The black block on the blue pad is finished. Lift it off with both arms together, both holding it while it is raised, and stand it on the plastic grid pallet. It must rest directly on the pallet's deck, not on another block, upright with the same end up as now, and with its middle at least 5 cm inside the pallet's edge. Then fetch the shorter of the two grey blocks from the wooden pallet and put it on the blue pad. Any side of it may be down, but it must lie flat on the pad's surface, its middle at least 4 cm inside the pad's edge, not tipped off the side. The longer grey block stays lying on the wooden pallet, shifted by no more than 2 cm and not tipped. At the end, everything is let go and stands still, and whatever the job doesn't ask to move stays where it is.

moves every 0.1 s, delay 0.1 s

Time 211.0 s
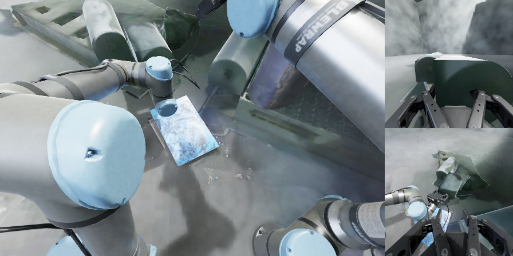C561 R509565377450575544566500575058 L450633412462510592592500538082

L507497504501496500500
L506497503501497500500
L503497503
L503497502501498499500
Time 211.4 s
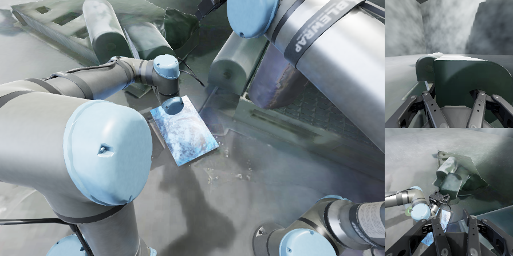C561 R509565377450575544566500575058 L452633413458510590591500542082

L503497502
L504497502501497499500
L504498502
L504497503501498500500
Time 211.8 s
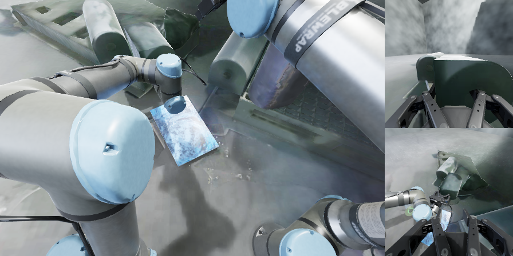C561 R509565377450575544566500575058 L453633413456510589590500544082

L504498502
L503497502501498500500
L503498502
L503497502
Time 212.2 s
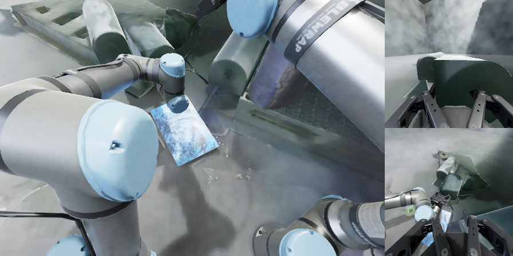C561 R509565377450575544566500575058 L454633413454510588589500546082

L503497502501498500500
L503497502
L504497503
L502498502
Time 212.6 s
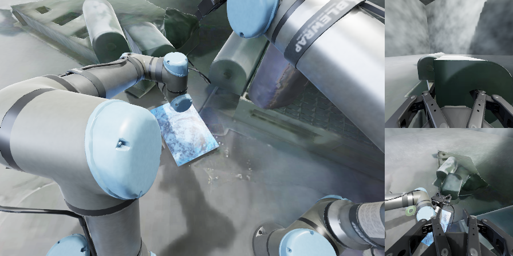C561 R509565377450575544566500575058 L454633413453510588588500548082

L503498502501498499500
L502497502
L503497502
L501497502
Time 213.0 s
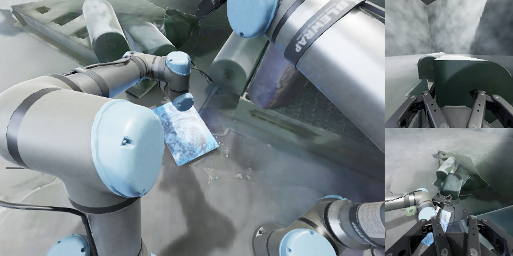C561 R509565377450575544566500575058 L455633414451510587587500549082

L501498501
L501498501
L501498501
L501498501
L501497501
L501497501
L501498501
L500498501
L498497500501501500500
L496497499501503500500
L494497498501504500500
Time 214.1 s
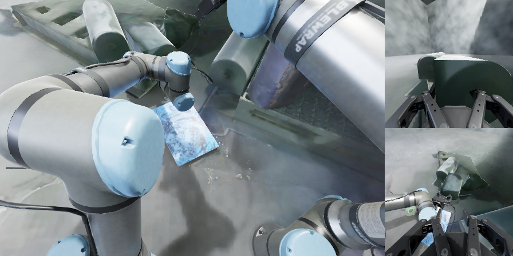C561 R509565377450575544566500575058 L455634413453510587588500548082

L493495497501504500500
L493495497501504500500
L493495496501504499500
L493494497501505499500
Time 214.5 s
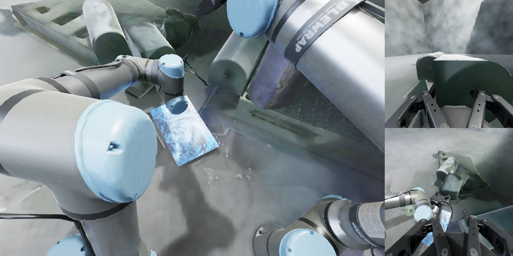C561 R509565377450575544566500575058 L453634412457510590590501543082

L493494497501505499500
L493494497502505500500
L494494497502504500500
L494494497502504500500
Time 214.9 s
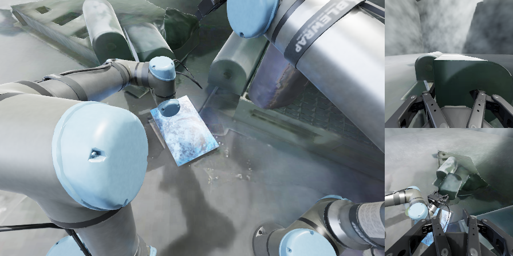C561 R509565377450575544566500575058 L450634411463510592593500537082

L493493498501505500500
L493494497501505499500
L493494497501505499500
L493494497502505499500
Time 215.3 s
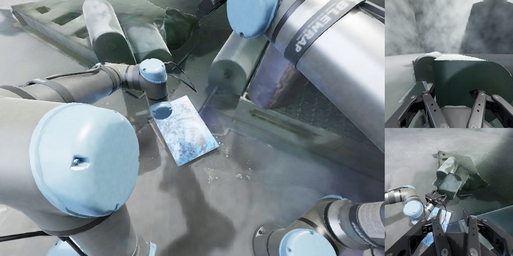C561 R509565377450575544566500575058 L448634410468511594595500532082

L493494498502505500500
L493493498502505500500
L493494498501504500500
L493494498501505500500
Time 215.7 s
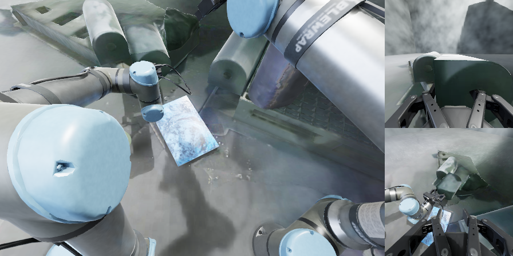C561 R509565377450575544566500575058 L445634409474511596597500526082

L493494499501505500500
L493494498502505500500
L493494499502504500500
L493494498502504500500
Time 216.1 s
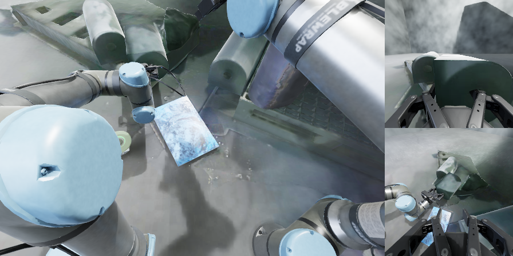C561 R509565377450575544566500575058 L443634408480511597598500520082

L495494500501503500500
L495494499501503500500
L496494500501503500500
L495494499501503500500
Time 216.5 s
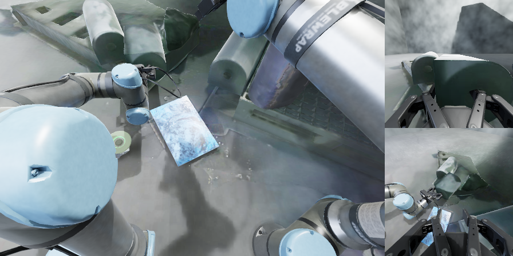C561 R509565377450575544566500575058 L441635407483512598598500517082

L500500500500500500500
L500500500500500500500
L501503499
L501509497
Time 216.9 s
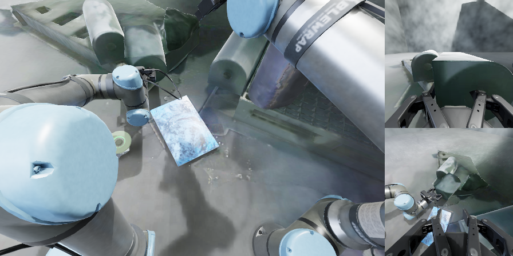C561 R509565377450575544566500575058 L441637406483513598598500518082

L501507497
L506507499
L506504500
L505503501
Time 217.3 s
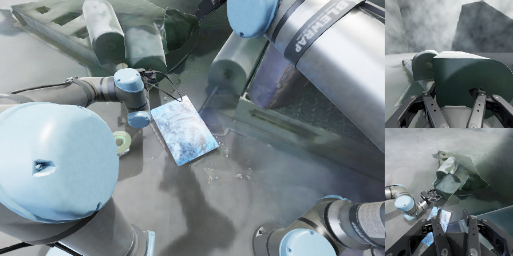C561 R509565377450575544566500575058 L443638406482512598598500518082

L501503500
L501503500
L501503499
L501503499
L501503499
L499502498500500500505
L498502498500500500505
L497501497500500500505
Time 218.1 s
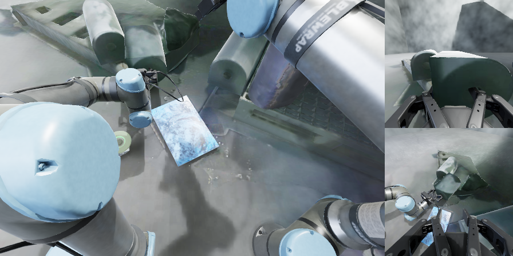C561 R509565377450575544566500575058 L443639406482512598598500518088

L497501498
L497501497
L497501498
L498500498
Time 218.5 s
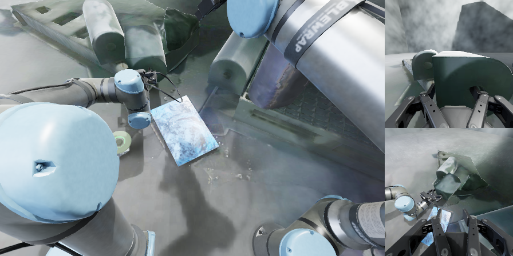C561 R509565377450575544566500575058 L442639405482512598598500518087

L499500499
L499500499
L499500499
L499499499
L500498499
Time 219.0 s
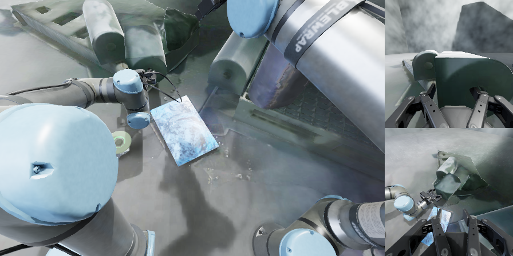C561 R509565377450575544566500575058 L441638405482512598598500518087

L500497500501500500500
L500496501
L500497501
hold
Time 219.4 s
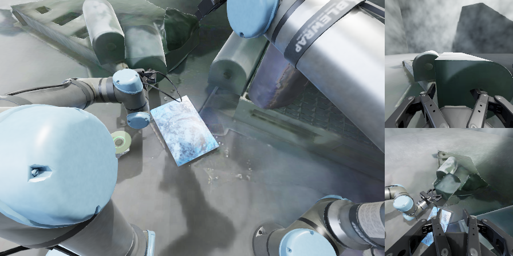C561 R509565377450575544566500575058 L441637405482511598598500518087

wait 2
L500498500
L500497501
L499496502
L499494502
L499492503
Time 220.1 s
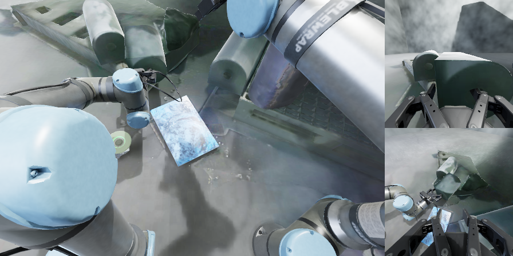C561 R509565377450575544566500575058 L441637405482512598598500518087

L499490504
L499489505
L499489505
L499490504
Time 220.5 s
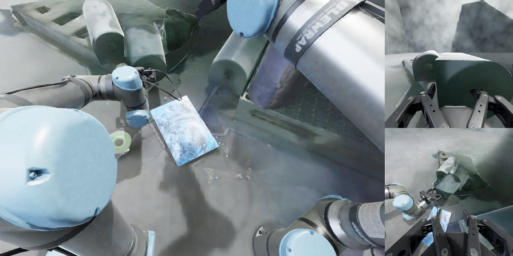C561 R509565377450575544566500575058 L441636406483513598598500518088

L499490504
L499490504
L499491504
L500492503
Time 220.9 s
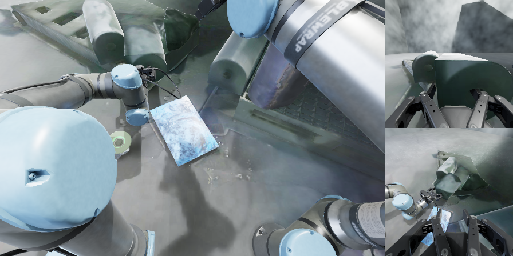C561 R509565377450575544566500575058 L441635406483513598598500518088

L501493503502498500500
L504494503502497500500
L506494503502496500500
L509496503501495500500
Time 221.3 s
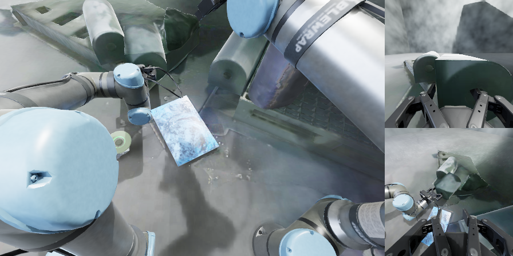C561 R509565377450575544566500575058 L442634406480512597598500521087

L510495503501494500500
L512496503501493500500
L511496503501493500500
L512496504501493500500
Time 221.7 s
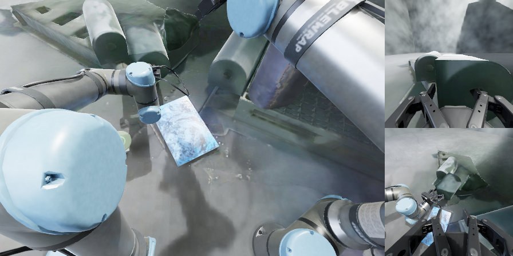C561 R509565377450575544566500575058 L446634407472512595596501528087

L511497504501494500500
L508497503502496500500
L506497503502496500500
L506496503502496500500
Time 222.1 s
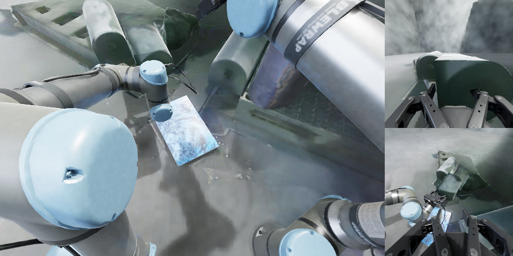C561 R509565377450575544566500575058 L449634407466512593594501534087

L508496504501496500500
L507497503501496500500
L507496504501496499500
L506496504501496499500
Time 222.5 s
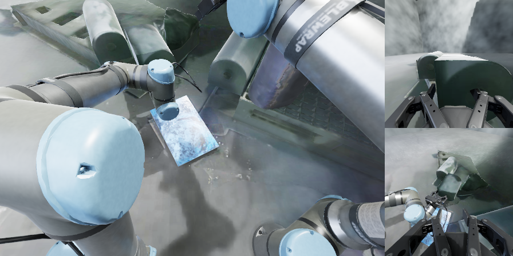C561 R509565377450575544566500575058 L451634407461512591592501539087

L505496504501497500500
L503497503
L503497502501498500500
L503496503
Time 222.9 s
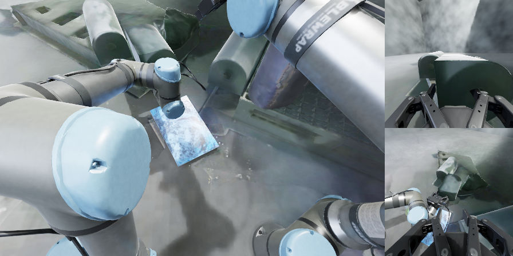C561 R509565377450575544566500575058 L453634408458512590591501542087

L504497503501497499500
L504497503
L503497503502498500500
L502497503501498500500
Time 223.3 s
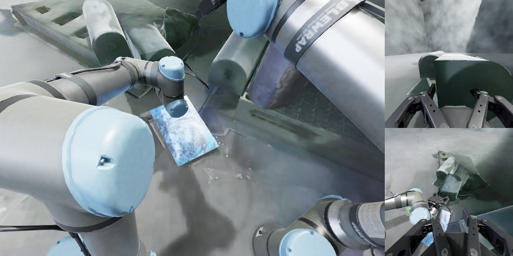C561 R509565377450575544566500575058 L454634408456512589590501544087

L502496503
L502497503
L502497502501498500500
L503497502
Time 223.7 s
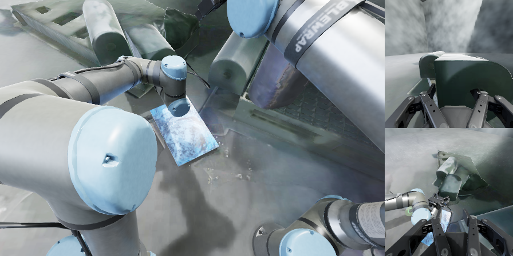C561 R509565377450575544566500575058 L455634408455512588589501546088

L503497502
L502497502502499500500
L502497503
L503496503502498499500
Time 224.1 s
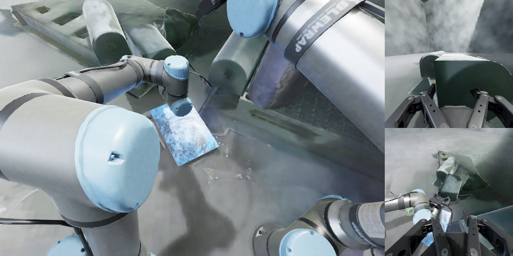C561 R509565377450575544566500575058 L455634408453511587588501547087

L503496503
L502496503
L501497502
L501497502
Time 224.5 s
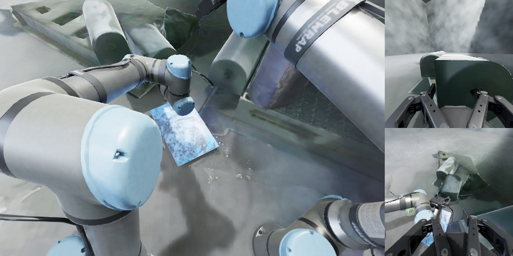C561 R509565377450575544566500575058 L456634409452512587588501548087

L501497502
L501497502
L501497502
L500497501
L500497501
L500497502
L500497501
L499497501
L497496500501501500500
L496496500501502500500
L494495499501503500500
L495495499
L495495498501502500500
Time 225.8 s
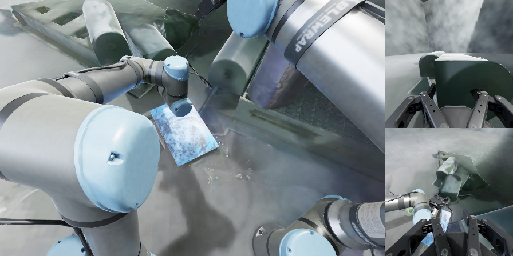C561 R509565377450575544566500575058 L455635408455512588589501545088

L495494499502502500500
L495494499502503500500
L495494499502503499500
L496494499501503499500
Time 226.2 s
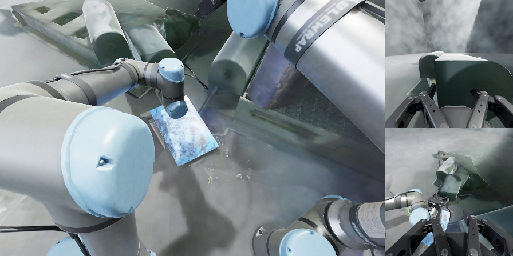C561 R509565377450575544566500575058 L454635407458512590591501542087

L496494499501503499500
L496494499502503500500
L496494498502503500500
L495493499502502500500
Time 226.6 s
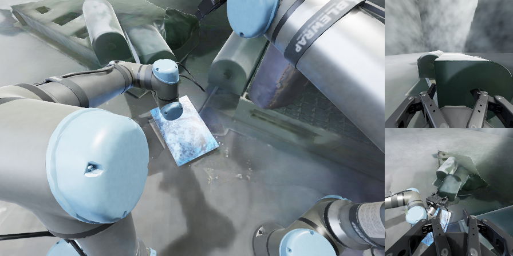C561 R509565377450575544566500575058 L452635406461512591592501539087

L496493499501502500500
L496494499501503500500
L496494499502503500500
L495494500502503499500
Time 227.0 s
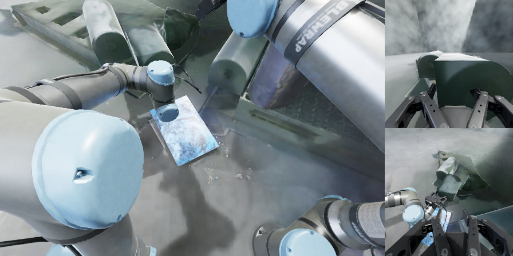C561 R509565377450575544566500575058 L451635406464512593593501536087

L496493500502502499500
L495494499501503500500
L495494498
L495494499502503500500
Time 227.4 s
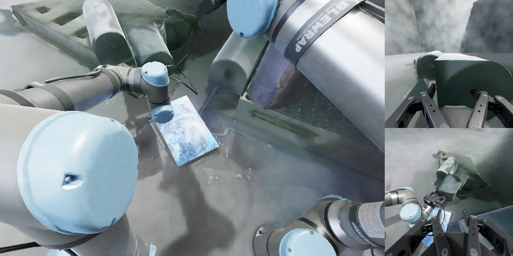C561 R509565377450575544566500575058 L449635405467513594595501533087

L496493500502502499500
L496494500502503499500
L496493500502503500500
L495494499502503500500
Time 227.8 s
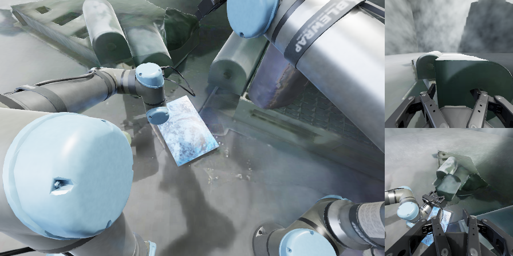C561 R509565377450575544566500575058 L448635404471513595596500530087

L496493500502503500500
L496493500502503500500
L496493500502503500500
L495493500
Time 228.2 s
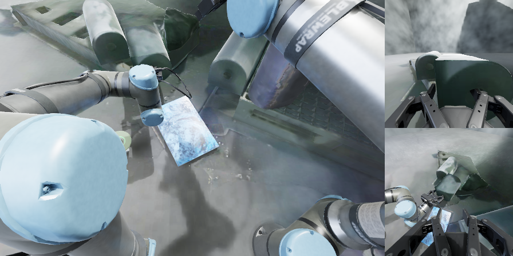C561 R509565377450575544566500575058 L446635404474512596597501526087

L495493500501502500500
L495494500501503500500
L495494499501503500500
L496495499502503500500
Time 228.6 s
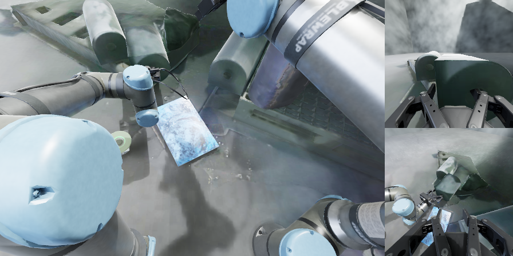C561 R509565377450575544566500575058 L444635403477513597597501523087

L496493500502502500500
L497494501
L497493501502502500500
L497495500
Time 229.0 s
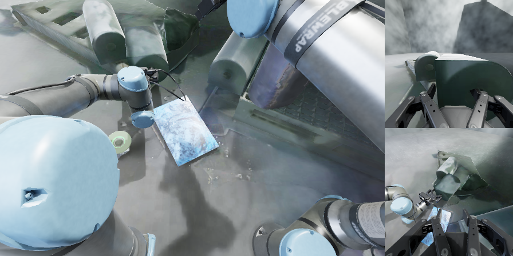C561 R509565377450575544566500575058 L443634403479512597598501521087

L497494500
L498493501502501500500
L498493501
L498494501501502500500
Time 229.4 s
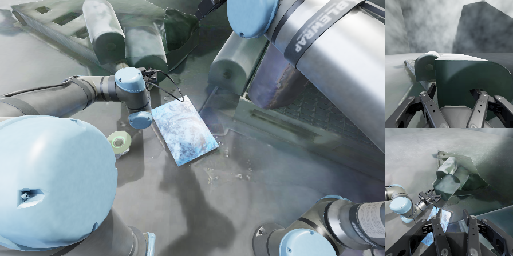C561 R509565377450575544566500575058 L443634403481512597598500519087

L498494501
L497494501
L497494500502501500500
L497494500
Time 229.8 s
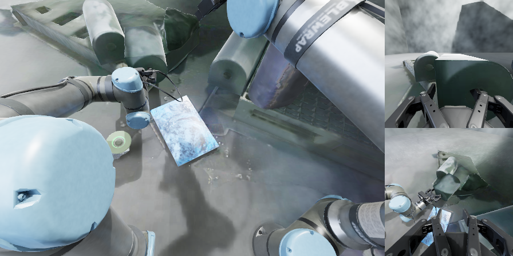C561 R509565377450575544566500575058 L442634403483512598598500517087

L497494500502502500500
L498494501
L498494501
L498494501502502500500
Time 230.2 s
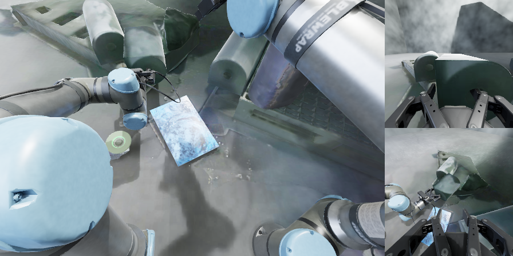C561 R509565377450575544566500575058 L441634402484512598599500516087

L498494501
L498494501
L500493502
L500493502
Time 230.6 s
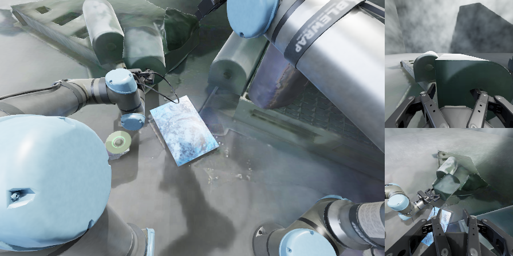C561 R509565377450575544566500575058 L441634402486512598599500514087

L500493502
L500493502
L500493502
L500493502
L499494502
L498493501
L497493501501502500500
L495494501
L495495500501503500500
L495495500502503500500
L494494500502503500500
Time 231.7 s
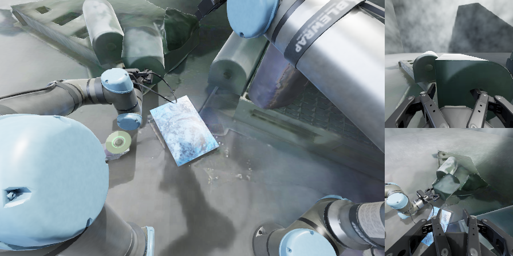C561 R509565377450575544566500575058 L439634402489512599599500511087

L495494501502503500500
L495494500501503500500
L495495500501503500500
L495494500501503500500
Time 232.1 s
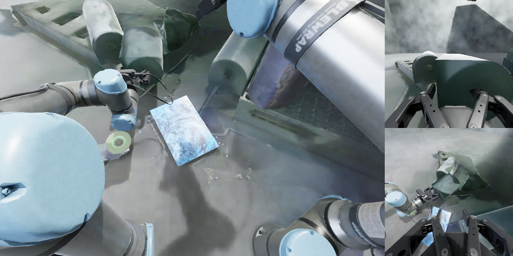C561 R509565377450575544566500575058 L437634402493512599600500507087

L495495500502503500500
L495494501502503500500
L495495501502503500500
L495494501501503501500
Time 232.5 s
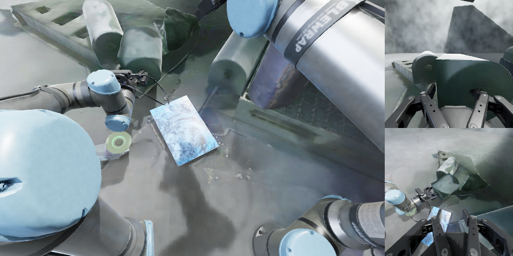C561 R509565377450575544566500575058 L436634402497512599600499503087

L494494500
L494494500501502501500
L495495501502503500500
L495496501502503500500
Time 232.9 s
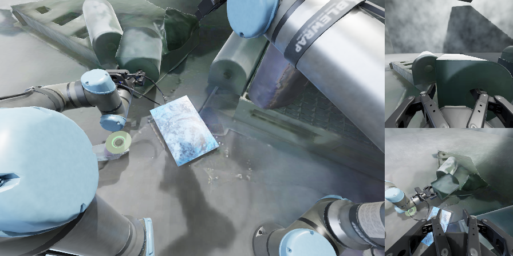C561 R509565377450575544566500575058 L434634401500512599600500500087

L495495501502503500500
L494495501501503500500
L494495501501503500500
L495495500501503500500
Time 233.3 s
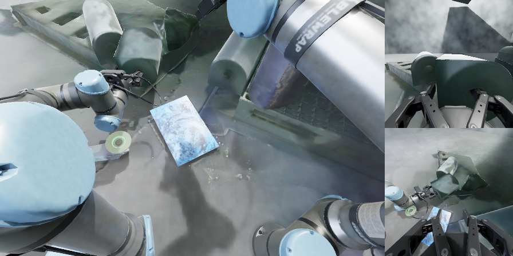C561 R509565377450575544566500575058 L432634401504512599600499496087

L495494501501503501500
L494495501501503501500
L495496501501503500500
L495495501502503500500
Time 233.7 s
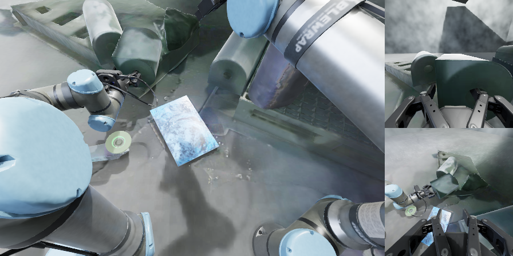C561 R509565377450575544566500575058 L431634401507512599600499493087

L495495501502503500500
L495496501501503501500
L495497501
L495497501501503500500
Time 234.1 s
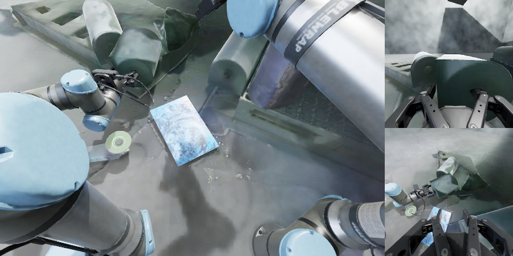C561 R509565377450575544566500575058 L429634401510512599599500490087

L494496502501503500500
L494496502501503500500
L495497502501503500500
L494497502501503500500
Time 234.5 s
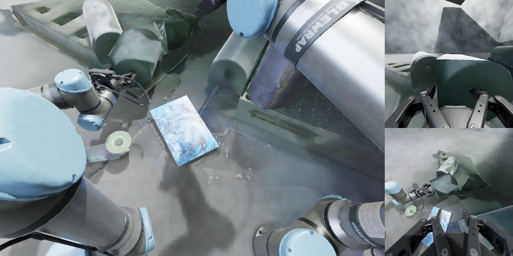C561 R509565377450575544566500575058 L428634401514512598599499486087

L494497502501503500500
L495496502
L496497501501501501500
L496497502501502501500
